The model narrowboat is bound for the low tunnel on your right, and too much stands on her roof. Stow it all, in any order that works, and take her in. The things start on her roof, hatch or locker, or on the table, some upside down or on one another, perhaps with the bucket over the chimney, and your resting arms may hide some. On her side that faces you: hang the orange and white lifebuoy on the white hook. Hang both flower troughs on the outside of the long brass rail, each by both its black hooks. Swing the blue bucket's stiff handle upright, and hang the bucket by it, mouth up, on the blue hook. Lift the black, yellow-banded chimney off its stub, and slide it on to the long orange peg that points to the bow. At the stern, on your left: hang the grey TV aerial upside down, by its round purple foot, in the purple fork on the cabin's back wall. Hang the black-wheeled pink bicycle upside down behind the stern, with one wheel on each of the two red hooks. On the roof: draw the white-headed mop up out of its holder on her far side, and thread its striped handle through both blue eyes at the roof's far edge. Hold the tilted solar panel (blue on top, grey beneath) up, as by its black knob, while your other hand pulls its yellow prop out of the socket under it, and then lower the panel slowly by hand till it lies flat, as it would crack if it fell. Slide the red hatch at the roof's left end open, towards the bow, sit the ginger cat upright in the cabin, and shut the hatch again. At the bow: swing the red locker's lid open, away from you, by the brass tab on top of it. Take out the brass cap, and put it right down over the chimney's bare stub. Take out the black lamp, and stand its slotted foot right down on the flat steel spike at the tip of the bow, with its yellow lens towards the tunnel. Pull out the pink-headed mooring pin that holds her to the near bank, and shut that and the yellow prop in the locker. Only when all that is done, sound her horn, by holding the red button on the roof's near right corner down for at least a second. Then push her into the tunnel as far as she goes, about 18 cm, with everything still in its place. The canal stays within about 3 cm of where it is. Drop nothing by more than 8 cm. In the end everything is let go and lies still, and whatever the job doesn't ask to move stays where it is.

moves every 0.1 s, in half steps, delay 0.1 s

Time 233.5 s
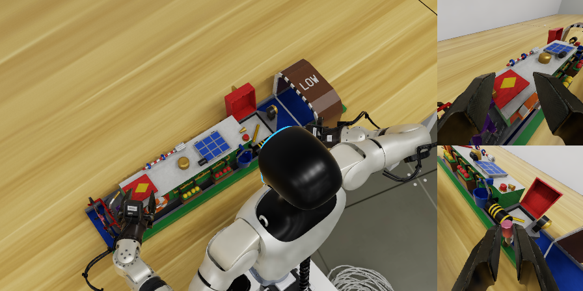C563 R539862446411540519506467594013e601811417 L456853406512519597599500487045e480831327

R459496526517472473490
R463500524517472475490
R467506522519472475490
R469510522519472477490
R471514524521472479490
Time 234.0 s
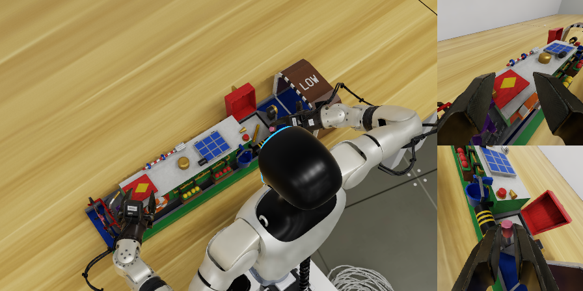C563 R530862450416555506477456587013e596810424 L456853406512519597599500487045e480831327

R473516523521472481490
R473518521523470483490
R475520521525470485490
R477520519523470487490
R481516517519474489490
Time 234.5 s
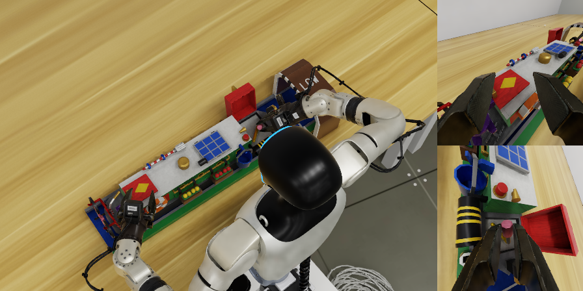C563 R524866454424565496452448571013e590815429 L456853406512519597599500487045e480831327

R483512517518478491490
R491504513512486495490
R489502511510488497490
R487500511510488497490
R481500513512486499490
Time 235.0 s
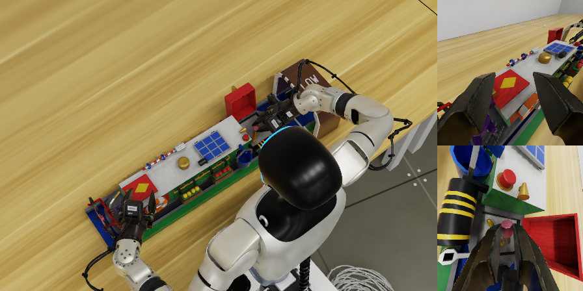C563 R522869456429570492441446559013e584817431 L456853406512519597599500487045e480831327

R483500515512486497490
R483500513512488497490
R489496511508492500490
R492492506
R490488507
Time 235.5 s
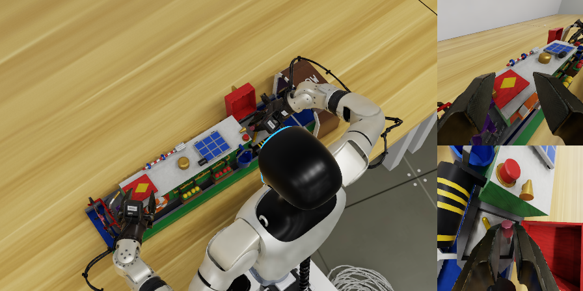C563 R521871457431572491435445552013e581818433 L456853406512519597599500487045e480831327

R488488507
R488488509
R492490506
R494492504
R496494502
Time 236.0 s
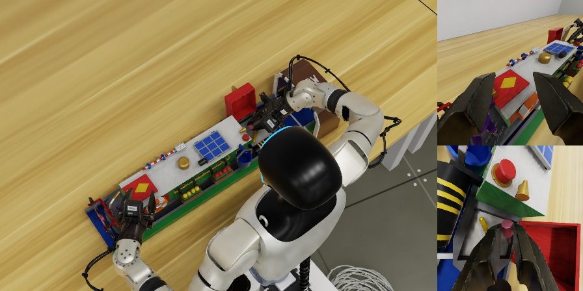C563 R520871457431572491435444551013e580818433 L456853406512519597599500487045e480831327

R496494502
R498496500
hold
hold
hold
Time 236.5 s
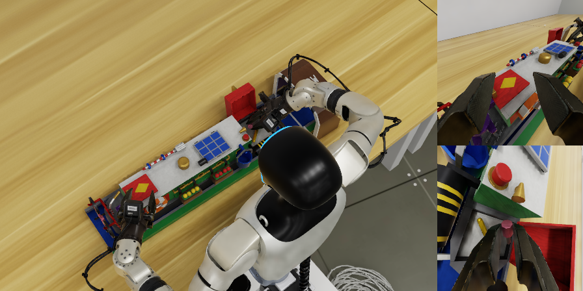C563 R519870457430571491435443550013e580818433 L456853406512519597599500487045e480831327

hold
R500510502
R500518500
R502524500
R502524498
R502520496
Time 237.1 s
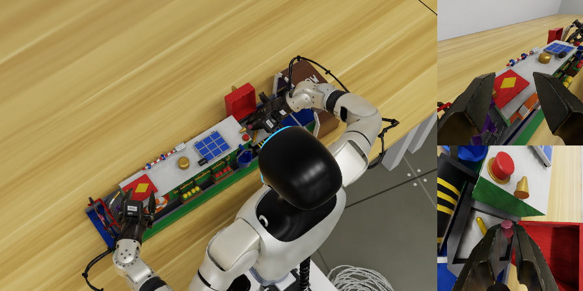C563 R519872458430571491436443551013e579820433 L456853406512519597599500487045e480831327

R502520496
R502520496
R502520496
R502514498
R502510496
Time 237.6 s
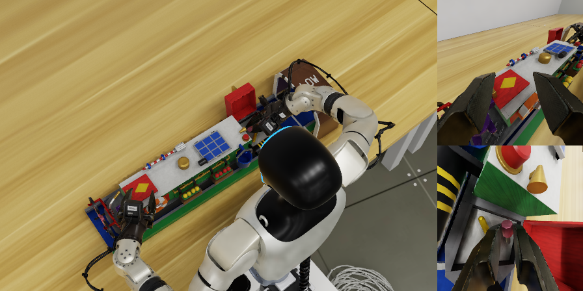C563 R519875458430571492436443551013e577821433 L456853406512519597599500487045e480831327

R500506496
R500506494
R500506494
R500506494
R502504496
hold
